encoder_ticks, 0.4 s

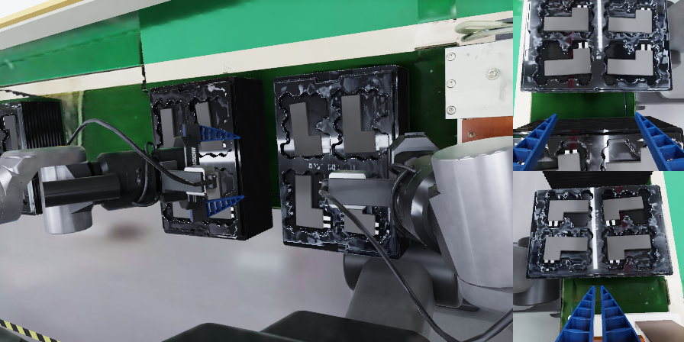R joints -87 -68 104 -138 122 -33 102, 217 -39 174, 0 50 -87, 100 -1 0, 7. L joints 53 157 -1 -125 53 -26 88, 223 245 163, 0 -48 -88, -100 -1 1, 101. Camera 304 -195 781, -12 53 -84, -6 -85 -53
1060,1278,3229,481,3432,1668,3209,7,2645,3830,2036,624,2653,1752,3051,101

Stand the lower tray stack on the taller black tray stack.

1060,1278,3229,481,3432,1668,3209,6,2648,3832,2053,616,2662,1762,3054,101
